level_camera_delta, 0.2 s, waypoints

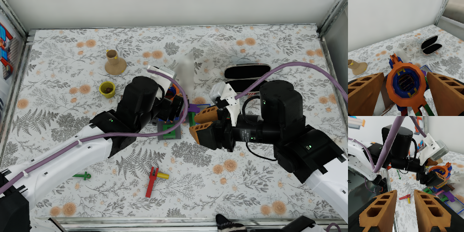R 45 563 235, -90 36 22, 36 36 86, 30. L -28 663 383, 39 53 75, 88 2 -47, 80. Camera 845, -1 91 42, 100 1 0

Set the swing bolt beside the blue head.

R493477480502497495499 L490478482500501500460
